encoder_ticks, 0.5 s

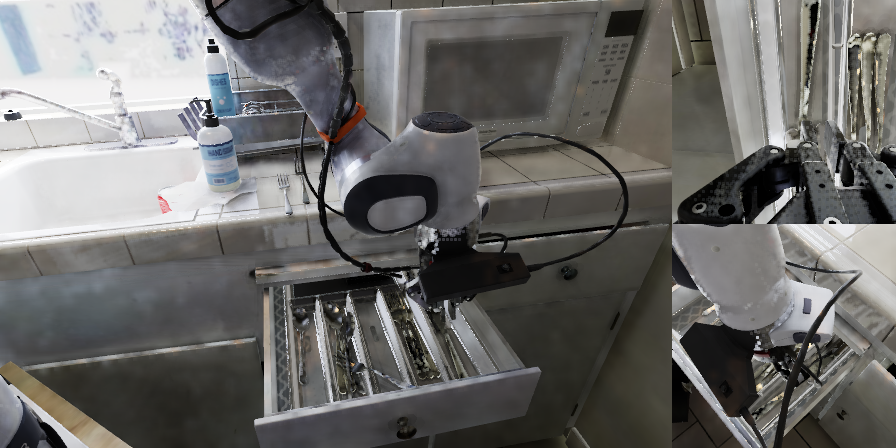R joints -16 30 -16 -123 27 162 -88, 505 -335 -142, 16 -9 -98, -53 83 -16, 14. Camera 13 -414 311, 75 44 -50, 48 -87 -4
1865,2388,1870,646,2356,3889,1042,14

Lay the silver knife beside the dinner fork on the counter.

1813,2490,1925,713,2386,3923,1014,15
